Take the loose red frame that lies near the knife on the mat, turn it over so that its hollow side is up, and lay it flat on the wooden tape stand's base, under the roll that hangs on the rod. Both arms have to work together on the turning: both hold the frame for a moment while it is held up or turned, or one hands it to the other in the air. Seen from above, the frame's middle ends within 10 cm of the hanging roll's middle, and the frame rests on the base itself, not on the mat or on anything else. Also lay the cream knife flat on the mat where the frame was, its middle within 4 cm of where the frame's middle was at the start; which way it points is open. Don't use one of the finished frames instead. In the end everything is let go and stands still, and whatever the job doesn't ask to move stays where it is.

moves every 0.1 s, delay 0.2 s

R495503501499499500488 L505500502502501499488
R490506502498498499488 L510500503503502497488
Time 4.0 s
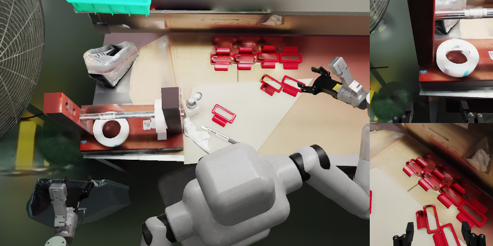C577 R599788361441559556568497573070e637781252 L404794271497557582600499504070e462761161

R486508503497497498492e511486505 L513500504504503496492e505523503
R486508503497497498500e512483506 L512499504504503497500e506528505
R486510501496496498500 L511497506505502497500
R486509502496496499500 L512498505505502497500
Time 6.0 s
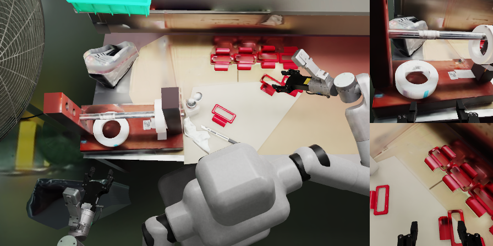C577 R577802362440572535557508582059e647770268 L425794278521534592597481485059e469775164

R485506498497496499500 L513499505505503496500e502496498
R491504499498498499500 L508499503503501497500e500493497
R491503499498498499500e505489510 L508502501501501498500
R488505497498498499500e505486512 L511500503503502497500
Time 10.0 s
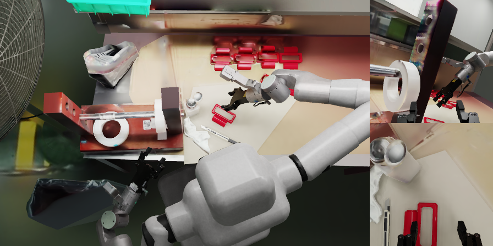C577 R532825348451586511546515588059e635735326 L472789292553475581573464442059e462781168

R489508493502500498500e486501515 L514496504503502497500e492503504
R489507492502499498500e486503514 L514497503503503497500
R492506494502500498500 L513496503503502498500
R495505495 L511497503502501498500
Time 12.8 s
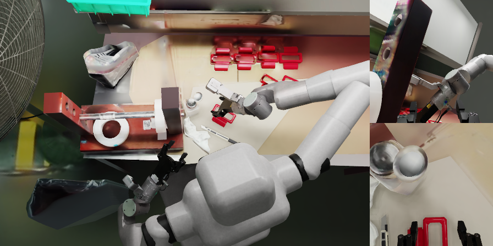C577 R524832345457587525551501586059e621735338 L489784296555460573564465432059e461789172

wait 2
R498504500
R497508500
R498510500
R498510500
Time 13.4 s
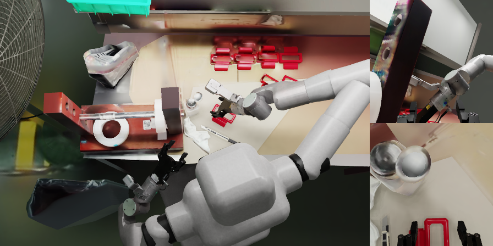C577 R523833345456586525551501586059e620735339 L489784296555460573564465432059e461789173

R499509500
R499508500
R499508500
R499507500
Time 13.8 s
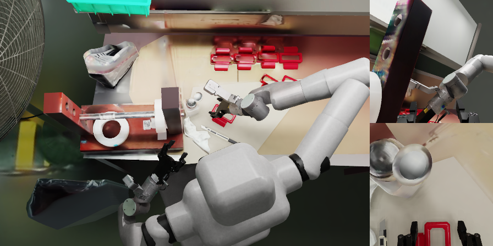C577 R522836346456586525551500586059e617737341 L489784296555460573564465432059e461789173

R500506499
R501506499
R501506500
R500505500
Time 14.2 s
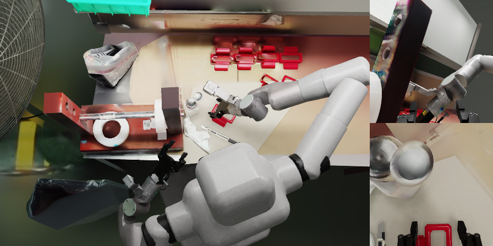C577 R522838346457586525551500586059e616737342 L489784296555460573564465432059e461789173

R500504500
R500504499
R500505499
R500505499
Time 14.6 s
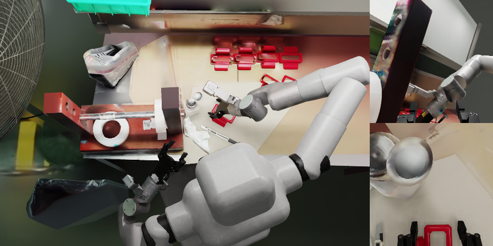C577 R522839346457586525551500586059e615738342 L489784296555460573564465432059e461789173

R501504500
R501504500
R500504500
R500504499
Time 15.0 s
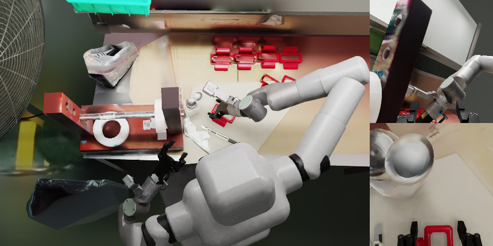C577 R522840346457586525551500586059e615739343 L489784296555460573564465432059e461789173

R500504500
R500504500
R500503500
R499502500500500500495
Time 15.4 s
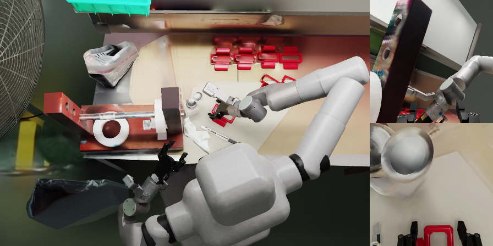C577 R522842346457587525551500586059e615740343 L489784296555460573564465432059e461789173

R499501501500500500495
R500501500500500500490
R501501500500500499490
R501501499500500499490
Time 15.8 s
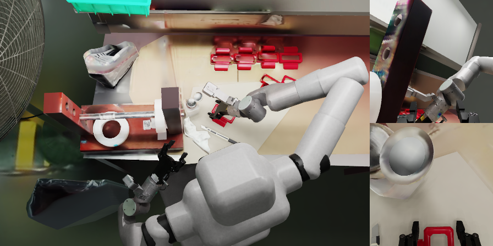C577 R522842346457586525551500586053e615740343 L489784296555460573564465432059e461789173

R500501499500500500490
R500501499500499500490
R501501499500499500490
R501501499500500500490
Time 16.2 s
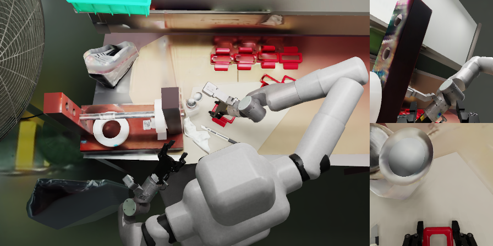C577 R522842346457586526551500586039e615740343 L489784296555460573564465432059e461789173

R501501499500500500495
R501501499499500500495
R501501500499500500495
R502501501500501499505
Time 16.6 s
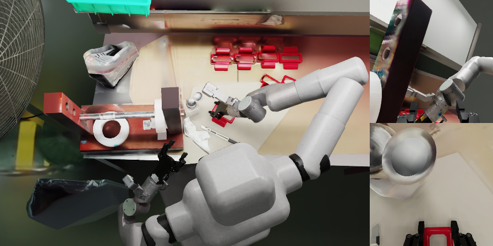C577 R521842346456586525550500586039e615741343 L489784296555460573564465432059e461789173

R502501501
hold
hold
hold
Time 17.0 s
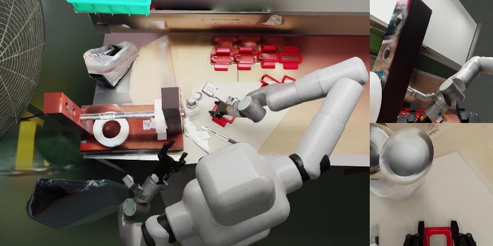C577 R522842346457587526551500586039e615740342 L489784296555460573564465432059e461789173

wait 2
R500495499499499502500 L501498500
R500489499498498504500 L502497501501500499500
R501484502499499504500 L503496501
R502483505500499504500 L504496501502501499500
R501488504500500503500 L503498501
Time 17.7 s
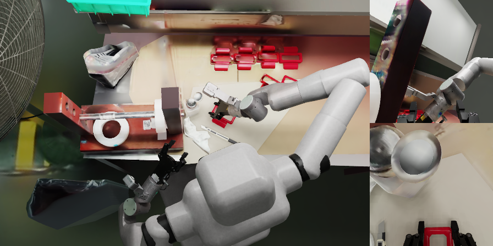C577 R521838345453585522548504588039e618739341 L490784297555459572563464431059e461790173

R501489504499500506500e512492490 L503498501
R500486501497497509500e518492486 L503498501
R501483504498497510500 L503497502501501499500
R501483506499498509500 L504496502
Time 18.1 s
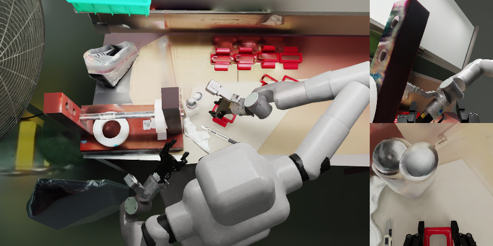C577 R521834344445581517543511590039e624738336 L491783297555457572563465430059e461791174

R501484504498499509500 L503496502502501499500
R501484503498499509500 L503497501
R501484503498498509500 L504497501
R501484503498498510500 L504497501501500499500
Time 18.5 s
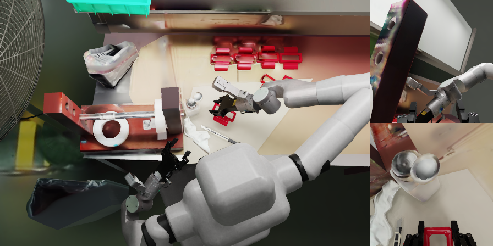C577 R520828343434575511537519591039e632738329 L492782298556455570561465429059e461792175

R501483503498499510500 L504496502502501499500
R501484502498499509500 L503496502
R500484501499498509500e511502486 L503497501502501500500
R500484501499498510500 L504497501
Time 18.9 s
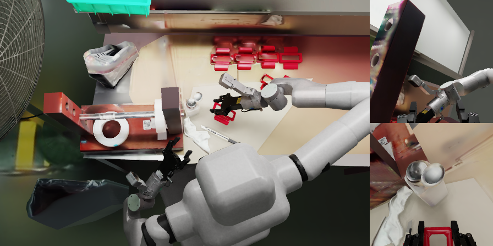C577 R520822342426567506531526592039e636739324 L493780298556454569560465428059e462793176

R500488503499500507500 L503498501
R500488503499500506500 L502498501501500499500
R499486499499499508500 L503497501
R500484500499499509500 L503497502501501499500
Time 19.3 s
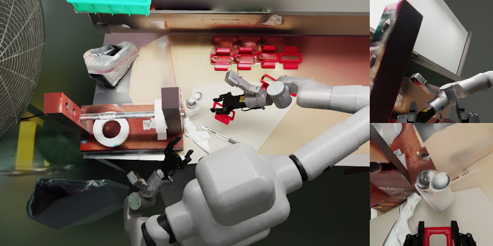C577 R519817341419559502525531592039e640740320 L494779298556452568559466427059e462795177

R501485499499499509500 L503497502
R500488500499499507500 L503498501
R500488499499499507500 L503498501501500499500
R500486499499499508500 L503497501
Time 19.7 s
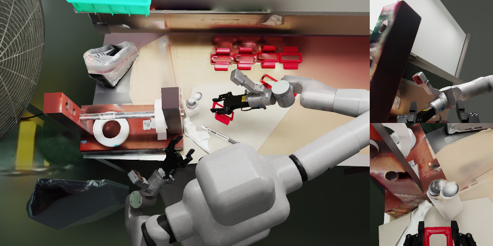C577 R519811340413549498517535592039e642742316 L495778299556451567558466426059e462796178

R500485498499499509500 L503497501502501500500e496503504
R500486498499499509500 L503498501e495503504
R500488498499499508500 L503498502501501500500
R501488498499499507500 L502498502
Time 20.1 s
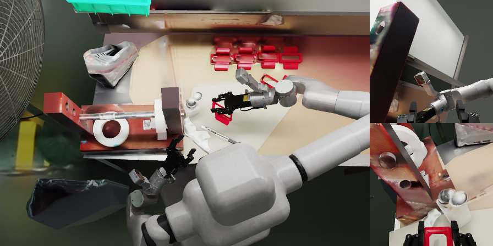C577 R518805338408538494510539592039e643743314 L497777299556449565557467425059e462797178

R500487497499499508500 L502498501501500499500
R500486497499500508500 L503498501
R500487496499499508500 L503498501501501499500
R500486495499499508500 L503498502
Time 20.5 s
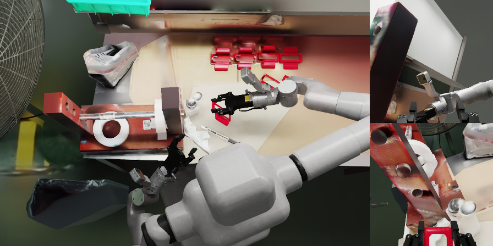C577 R517801337405529492505540591039e644743313 L497777300556448564556467424059e462798179

R500487496499499508500 L503498502
R500486496499499508500 L503498501501500499500
R500487495499499508500 L503497501
R499486495499499508500 L503497501501501500500
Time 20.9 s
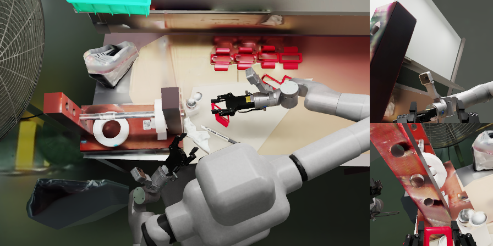C577 R517794334402516489497542591039e644744313 L499776300556446563555467423059e462799181

R499487495499499508500 L503497501501501500500
R499492496499499505500 L502498501
R500493495499499504500 L502498501
R499488494500499506500 L502498501501500499500
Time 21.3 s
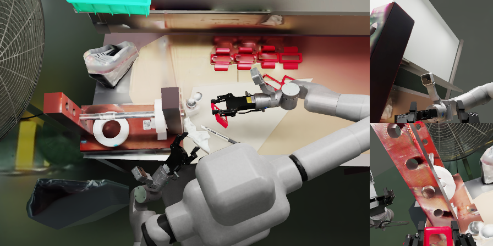C577 R516790332401508488492543590039e644744313 L499775301556445562554468423059e462800181

R499486493500499508500 L503498501
R499486492499498508500 L503498501501501500500
R498487492499498507500 L503498501501501500500
R499491495499498505500 L502499501
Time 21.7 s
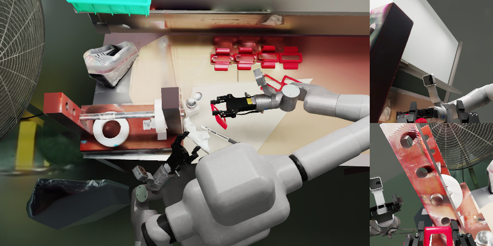C577 R516784330401498486487542590039e643743314 L500774301556444561554468422059e463801182

R499491494499498505500 L502499501
R499489494500499507500 L502498501501500500500
R498487492500499508500e493493512 L503498501502501499500
R498488491499498507500e492492513 L503498501
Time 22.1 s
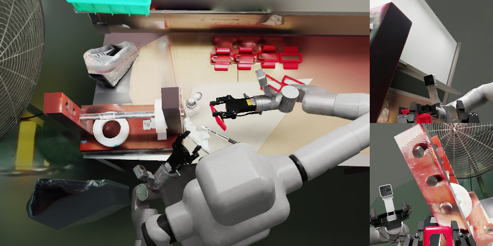C577 R515780328402489485481541589039e642742317 L501773301556443561553468421059e463802183

R498486491500497507500 L503498501
R499488494500498506500 L502498501
R499490493499498505500 L502497501501500500500
R498487493500498507500 L502497501
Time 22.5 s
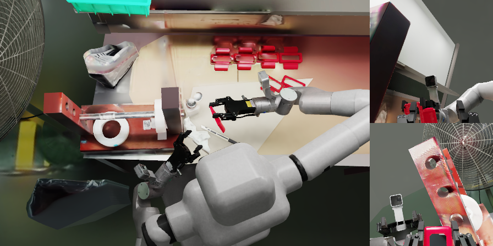C577 R515775325404480483476541588039e639741321 L502773302556442559552469421059e463803184

R498485492500498508500 L503497501501501499500
R498487491499498507500 L503498501
R499487491499498507500e489494513 L503498501
R499489493500498506500e489493512 L502498501501500500500
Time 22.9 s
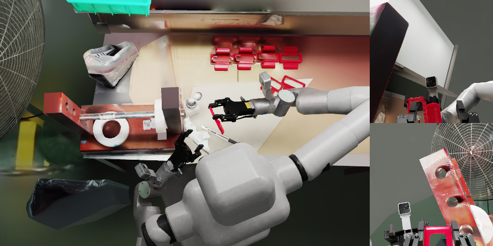C577 R514769323407469482470539587039e636740325 L503771302556441558551469420059e463804185

R499489492500498505500 L502498501e496502504
R499487493500498506500 L502498501501501499500e496502504
R499486492500498507500 L503499501
R499488493500498507500 L503499501
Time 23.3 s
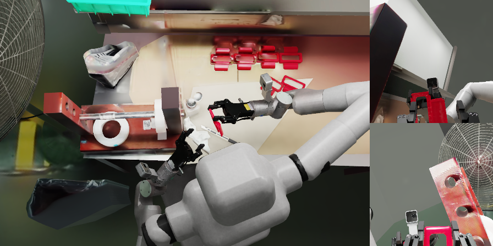C577 R514765321410462480465537586039e633739328 L504771303555439557550469419059e463804186

R499489493499498506500 L502498501501500500500
R499490493499499505500 L502498501
R499492494500499505500 L502499501
R500492495500499504500 L502499501501500500500
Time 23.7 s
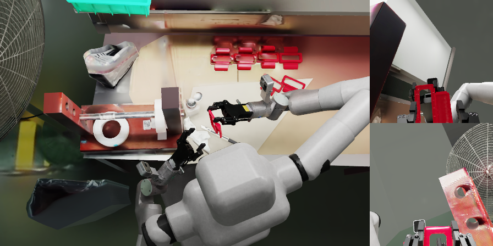C577 R514761318413454479461535585039e630740331 L504770303555439556549470418059e463805187

R500493496500498504500
R500492497500499504500 L501499501
R499494497500499503500
R500494497500499503500 L502499500501501500500
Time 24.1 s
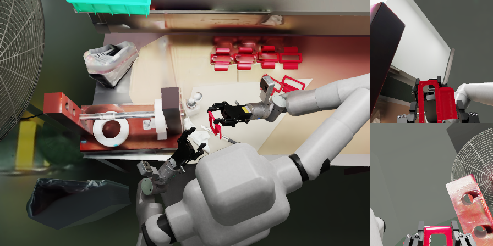C577 R514758317417449478458533584039e628740333 L505770303555438556549470418059e463806188

R500494496500499503500
R500494497500499503500
R500494497500499503500 L501500500
R500495497 L501500500
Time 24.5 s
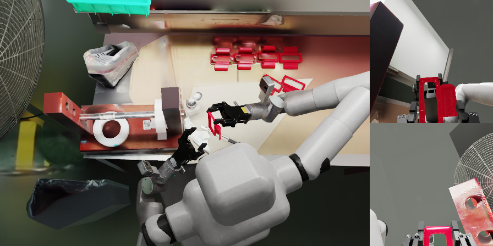C577 R513756316419446478456532584039e627741334 L505769303556438555549471418059e463806188

R500496497501500502500 L501499501
R501496498501500502500
R500497498500499502500
R500496498
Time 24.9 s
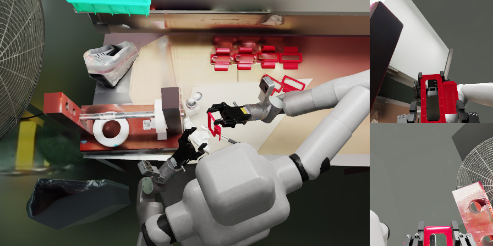C577 R513755315420445477455531584039e626741335 L505769303556437555548471417059e464806188

R500496498500499502500
R501496498 L501499500500500499500
R500496498501500502500
R500496498501500502500
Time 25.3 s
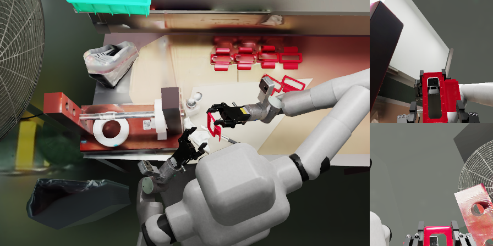C577 R513753315421443477453531583039e626742336 L506769303555437555548471418059e464806189

R500496498500499502500
R500496498500499502500 L500499500
R500497498 L501499500
R501498499 L501499500
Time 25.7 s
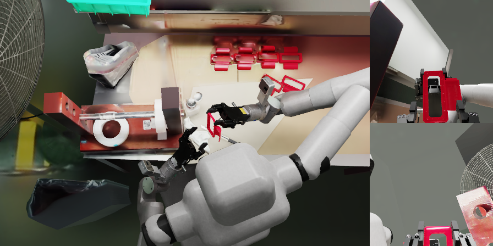C577 R513752314422441477452530583039e625742336 L506769304555437555548470418059e464807189

Le495500502
Le495500502
hold
hold
